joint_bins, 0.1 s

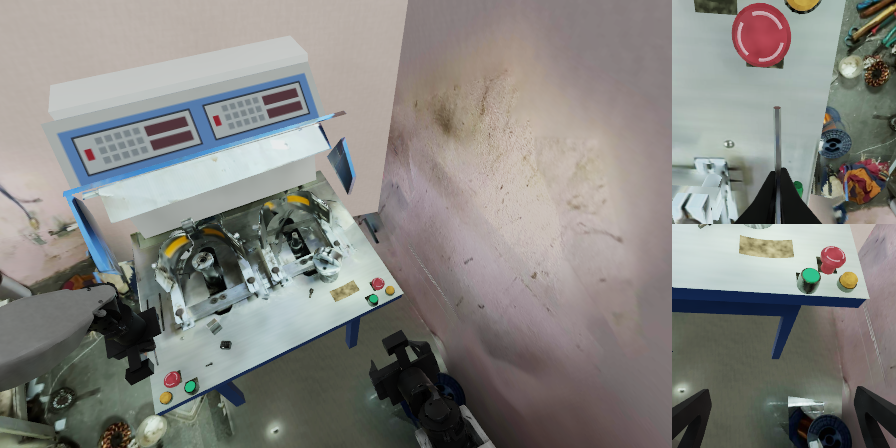R joints 28 -11 21 116 9 -36 0, 388 -61 80, 73 23 -64, 41 -90 14, 89. L joints 37 77 -76 -96 -42 -28 46, 415 481 69, 2 -1 -100, -50 87 -1, 3. Torso joints -205. Base. Camera 158 60 825, 63 0 -78, 0 -100 0

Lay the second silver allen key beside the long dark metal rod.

128 128 128 128 128 128 128 253 126 125 127 133 123 128 121 0 128 128 128 128
